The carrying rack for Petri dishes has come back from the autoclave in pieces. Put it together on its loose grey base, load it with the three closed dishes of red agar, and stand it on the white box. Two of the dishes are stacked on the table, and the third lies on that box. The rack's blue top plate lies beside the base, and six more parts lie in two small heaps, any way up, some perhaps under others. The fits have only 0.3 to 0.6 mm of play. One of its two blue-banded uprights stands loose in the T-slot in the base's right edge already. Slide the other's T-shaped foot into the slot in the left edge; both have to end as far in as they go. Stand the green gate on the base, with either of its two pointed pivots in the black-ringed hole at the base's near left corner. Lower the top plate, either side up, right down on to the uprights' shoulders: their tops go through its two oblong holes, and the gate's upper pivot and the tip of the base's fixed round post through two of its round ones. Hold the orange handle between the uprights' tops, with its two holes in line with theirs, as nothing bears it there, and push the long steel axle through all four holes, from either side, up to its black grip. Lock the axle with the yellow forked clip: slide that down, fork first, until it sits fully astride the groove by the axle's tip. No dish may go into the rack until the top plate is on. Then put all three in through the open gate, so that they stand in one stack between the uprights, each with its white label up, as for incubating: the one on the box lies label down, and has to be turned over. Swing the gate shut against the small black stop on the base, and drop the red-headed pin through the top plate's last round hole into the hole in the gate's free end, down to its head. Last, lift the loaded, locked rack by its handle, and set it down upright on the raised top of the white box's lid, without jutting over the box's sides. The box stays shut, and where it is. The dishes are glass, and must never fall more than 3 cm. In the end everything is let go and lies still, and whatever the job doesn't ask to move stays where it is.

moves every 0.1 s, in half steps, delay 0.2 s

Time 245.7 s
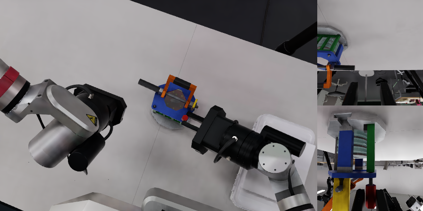C581 R514735276423545545450500413015e574680190 L467720288518589542407501536030e412628289

R500504500
R500504500
R500506500
R500506500
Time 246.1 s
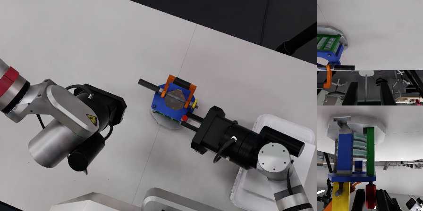C581 R514736276423545545450500413015e574681190 L467720288518589542407501536030e412628289

R500506500
R500506500
R500504500
R501504502
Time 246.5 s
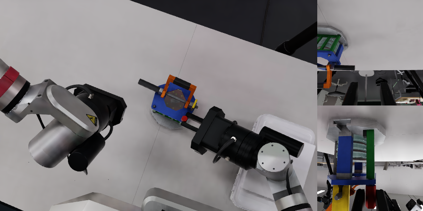C581 R514737276423545545450500413015e573681191 L467720288518589542407501536030e412628289

R501506502
R500504500
hold
hold
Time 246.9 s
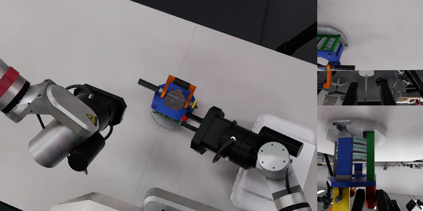C581 R514738276422545545450500413015e573681191 L467720288518589542407501536030e412628289

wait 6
R500504500498500501514
R500504500498500501512
R502502499500500500509
hold
hold
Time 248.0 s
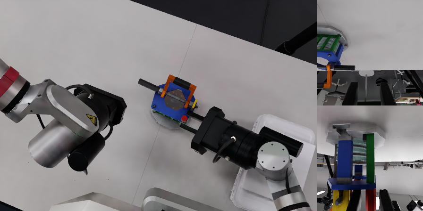C581 R514739276423545544450500413026e573681191 L467720288518589542407501536030e412628289

hold
R504464499
R507430495
R509418495
R508420493
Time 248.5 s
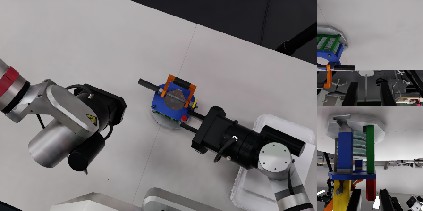C581 R515731276422544545450499414026e577679190 L467720288518589542407501536030e412628289

R509420495
R509420497
R508418499
R509416501
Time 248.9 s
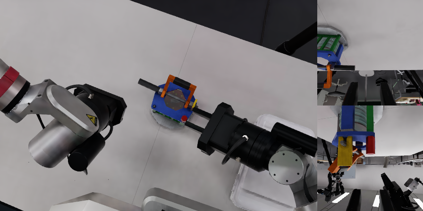C581 R516714275422545544450499413026e586673187 L467720288518589542407501536030e412628289

R506452500
R503488501
hold
hold
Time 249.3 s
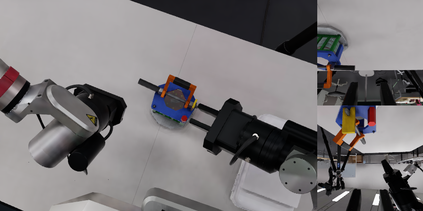C581 R517703275422544545450500413026e591668188 L467720288518589542407501536030e412628289

R496502501499498498500e500498506
R487508505495496498500e502500523
R474512509490492497500e498500543
R460516514487488494500e497498563
R454520519484486491500e495492580
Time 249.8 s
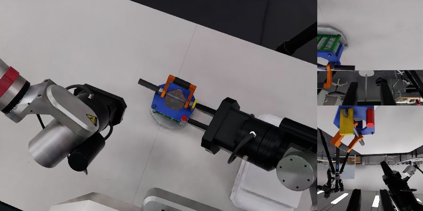C581 R515705275422547540453497412026e590668193 L467720288518589542407501536030e412628289

R454526520482484485500e493484594
R461532522482484479500e489476600
R471532525484486472500e484466603
R485532531485488465500e481456602
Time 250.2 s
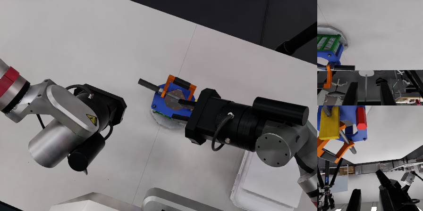C581 R506711279424560524461488409026e589664210 L467720288518589542407501536030e412628289

R503530537489492462500e477448597
R517524543492496460500e474442588
R529518547496500459500e474440577
R534508549499502462500e474444564
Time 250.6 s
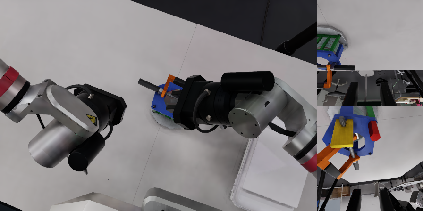C581 R506718286442580514463489408026e585655229 L467720288518589542407501536030e412628289

R536502547501504468500e477450549
R530498538504504475500e482460534
R521496522503502484500e490476519
R508498510e496492508
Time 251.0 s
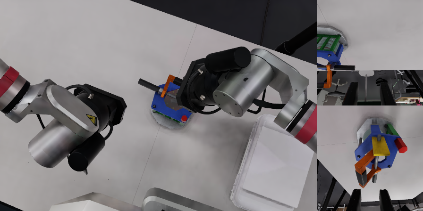C581 R513719295463592515459499409026e580646240 L467720288518589542407501536030e412628289

hold
hold
hold
hold
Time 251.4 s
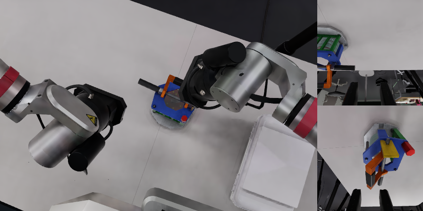C581 R514719296466593516458500409026e579644242 L467720288518589542407501536030e412628289

R498508501500500500510
R496516501500500500510
R494520502501500502506
R496520499
R497518499
R496516499
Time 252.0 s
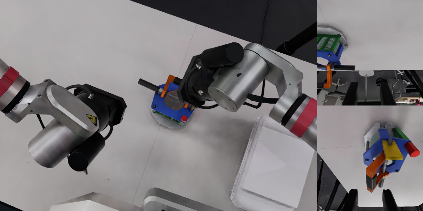C581 R513722297466592516458500409035e578645242 L467720288518589542407501536030e412628289

R498512501
R497510499
R497512499
R497512499
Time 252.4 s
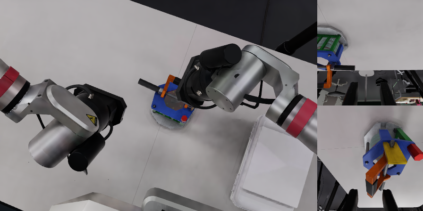C581 R513724297466592516458500409035e577647242 L467720288518589542407501536030e412628289

R498512501
R497510499
R497508499
R497508499
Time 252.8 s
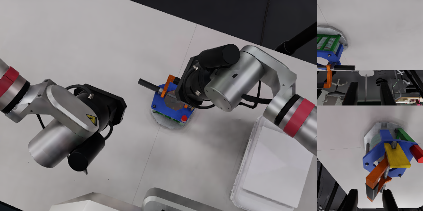C581 R512726298465592516458500409035e576648242 L467720288518589542407501536030e412628289

R497508499
R499510498
R499508498
R499508498
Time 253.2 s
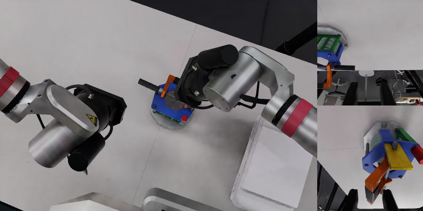C581 R512727298465592516458500409035e575648242 L467720288518589542407501536030e412628289

R498508501
R497508499
R497508499
R499508498
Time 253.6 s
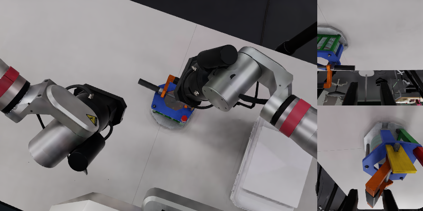C581 R511728298466592516458500409035e574649242 L467720288518589542407501536030e412628289

R499508498
R499506498
R499504498
hold
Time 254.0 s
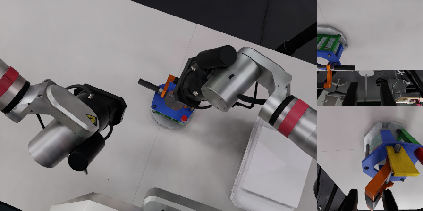C581 R511729298466592516458500409035e574649242 L467720288518589542407501536030e412628289

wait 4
R495496493500500500487
R493490487500500500487
R495490487499500498492
R499494490
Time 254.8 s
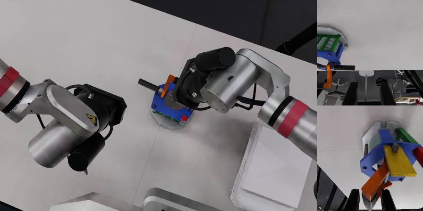C581 R510729296465592516458500409024e574649242 L467720288518589542407501536030e412628289

R497494492
R498494494
R498494494
R498496494
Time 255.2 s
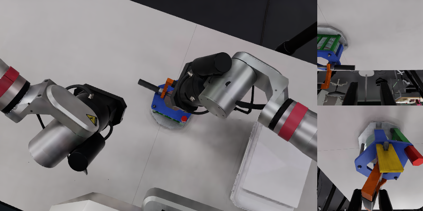C581 R510728294466593516458500409023e575649242 L467720288518589542407501536030e412628289

R498496494
R500496494
R501496496
R501498496
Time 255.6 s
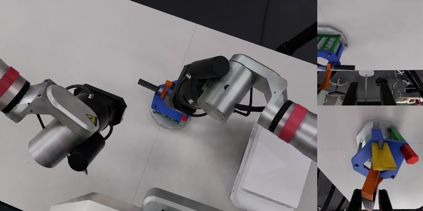C581 R509727293466593516459500409023e576649242 L467720288518589542407501536030e412628289

hold
R501498496
R498498494
R498500494
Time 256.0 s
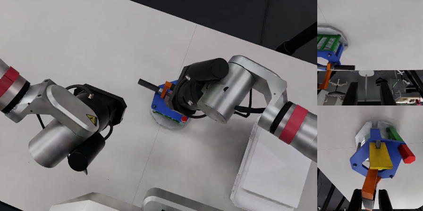C581 R509727292466593516459500409023e576648241 L467720288518589542407501536030e412628289

R500500494
R500500494
R500500494
R500500494
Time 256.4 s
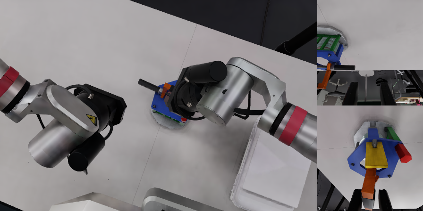C581 R508727291466593516459500409023e576649241 L467720288518589542407501536030e412628289

R501500496
hold
hold
hold
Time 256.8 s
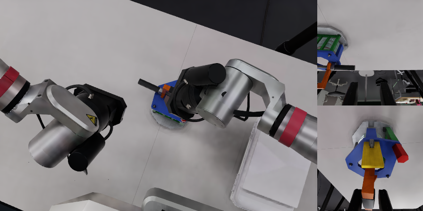C581 R508727291466593516458500409023e577649241 L467720288518589542407501536030e412628289

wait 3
R500500500500500500477
R500500500500500500477
R500500500500500500485
R500500500500500500485
R500500500500500500485
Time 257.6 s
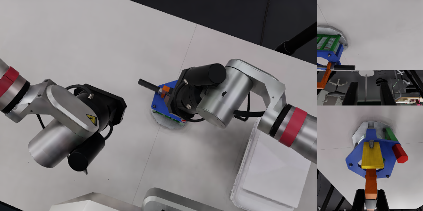C581 R508727290466593516458500409016e577648241 L467720288518589542407501536030e412628289

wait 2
R500494500
R500490500
R499476503
R499464503
R495442510
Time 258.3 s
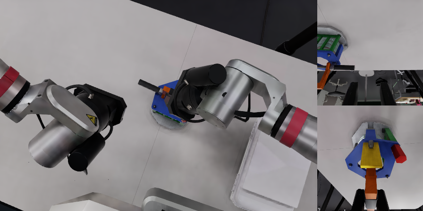C581 R509726289467593514458499409016e578647241 L467720288518589542407501536030e412628289

R490428514
R489450512
R493476509
R494488506
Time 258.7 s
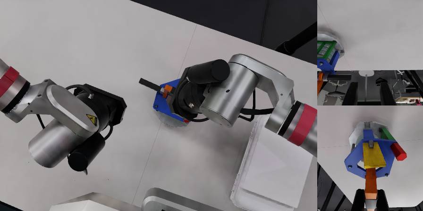C581 R509717289467593515458500409016e579644241 L467720288518589542407501536030e412628289

R494490508
R493488509
R493488509
R494490506
R495494504
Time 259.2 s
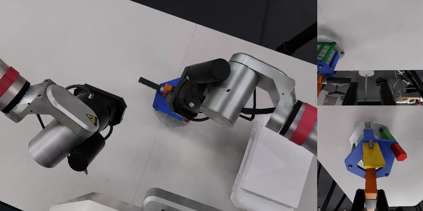C581 R509717290467593515458500409016e580643242 L467720288518589542407501536030e412628289

hold
hold
hold
hold
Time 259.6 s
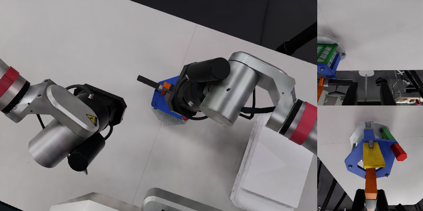C581 R508716290466593516458500409016e580642242 L467720288518589542407501536030e412628289

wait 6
R521464486500486500490
R539428471500472500490
R549414472500468500490
R546416469500468500490
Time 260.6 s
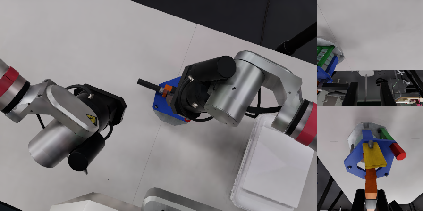C581 R512708287465593512468500405016e583638240 L467720288518589542407501536030e412628289

R548426468500468500490
R548438468500468500490
R549456466500468500490
R549464466500468500490
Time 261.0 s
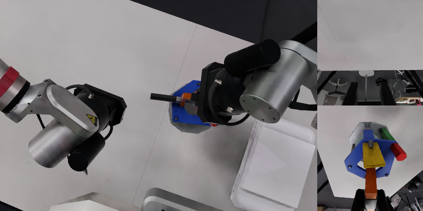C581 R521693280462593502494500400016e592629235 L467720288518589542407501536030e412628289

R539478473497476499490
R529490481497484499490
R523494481500484500490
R525494481500486500490
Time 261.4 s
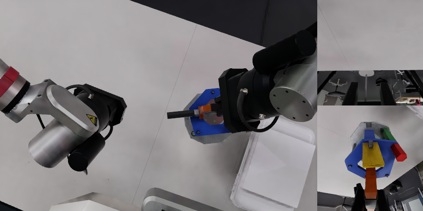C581 R529687275463593495514500401016e596625230 L467720288518589542407501536030e412628289

R518496485497490499490
R520498484497490499490
R523498481497486499490
R527498480497484499490
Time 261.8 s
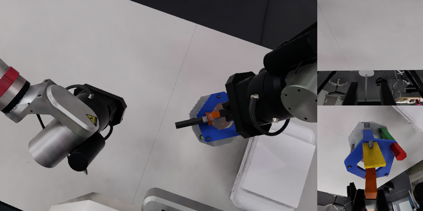C581 R533686272463593492524501403016e598624228 L467720288518589542407501536030e412628289

R527498480498484501490
R519498487498492501490
R518502485497492499490
R522502479497486499490
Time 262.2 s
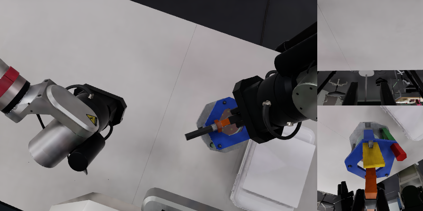C581 R537685269464593488534501406016e599623226 L467720288518589542407501536030e412628289

R528502477496484499490
R526500478496484499490
R518502485497492499490
R519504487498492501490
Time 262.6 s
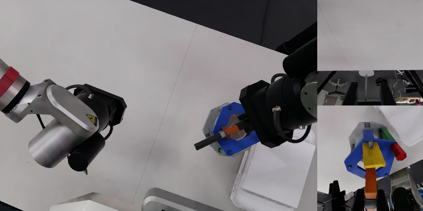C581 R541684266466593483546501411016e600622224 L467720288518589542407501536030e412628289

R523504481498486501490
R528504477497486499490
R528504477497486499490
R517504483496492499490
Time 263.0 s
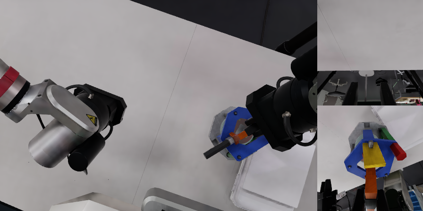C581 R545684264468593481554501416016e602622223 L467720288518589542407501536030e412628289

R517504483496490499490
R522504479497486499490
R526504478497486499490
R528502477497484499490
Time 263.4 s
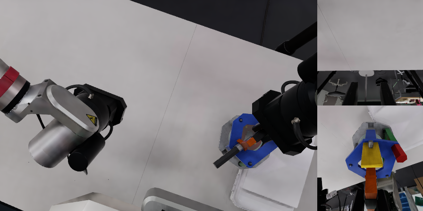C581 R549684261470593478562501421016e602621221 L467720288518589542407501536030e412628289

R519502483496490499490
R517504483496492499490
R522504479498486501490
R527504475497484499490
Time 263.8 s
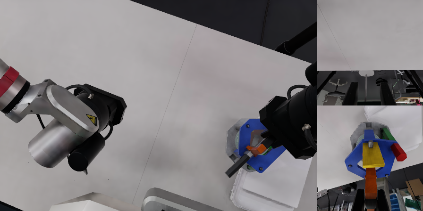C581 R553684258473593475569501428016e603620219 L467720288518589542407501536030e412628289

R527504475496484499490
R519504483496492499490
R519504483497492499490
R524504477497486499490
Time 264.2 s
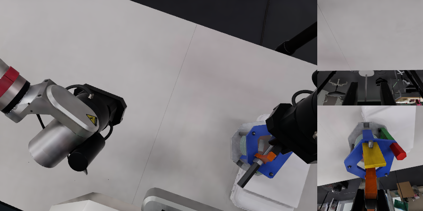C581 R557685255475593472577501436016e604620217 L467720288518589542407501536030e412628289

R527504475497484499490
R527502475497484499490
R519502483495492498490
R519504483495492498490e502484495
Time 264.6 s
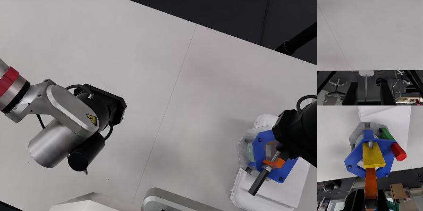C581 R561685252479593470584502445016e605619215 L467720288518589542407501536030e412628289

R524504479497486499490e503482490
R526500478497486499490
R524502479497488499490
R520504480496490499490
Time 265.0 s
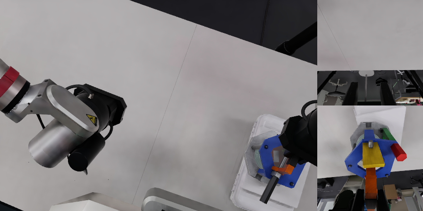C581 R565685250482593468588501453016e606617214 L467720288518589542407501536030e412628289

R517510481495492498490
R516516484495494498490
R514516485496494499490
R512514485
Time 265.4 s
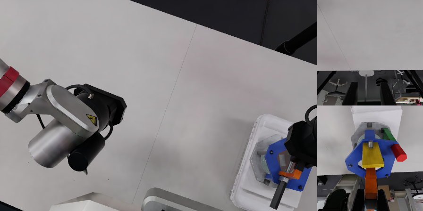C581 R568686248485593467592501460016e606616212 L467720288518589542407501536030e412628289

R512514487497498499490e501490496
R512512487497496499490e501490497
R511508488
R511508488497496499490
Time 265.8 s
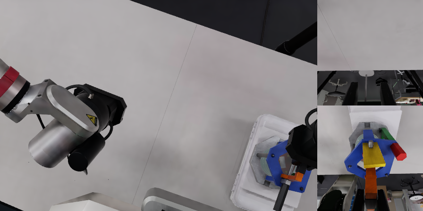C581 R569688247485593466593501463016e606616212 L467720288518589542407501536030e412628289

R510510486
R508510487
R509508488495498498490
R509506488
